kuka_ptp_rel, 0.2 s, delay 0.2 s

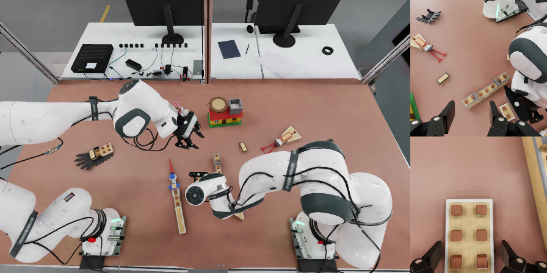R joints 57 34 18 -116 -44 145 109, 181 38 11, 25 -1 -97, 1 -100 1, 82. L joints 55 31 -110 -131 3 142 62, 315 36 361, -14 -57 -81, -91 40 -12, 51. Camera 1 -1 1046, 44 1 -90, 1 -100 -1

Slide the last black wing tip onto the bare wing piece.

R: PTP_REL {A1 0.43, A2 -0.09, A3 -0.48, A4 -0.05, A5 0.35, A6 0.18, A7 -0.22}
R: GRIP(83.0)
L: GRIP(51.2)
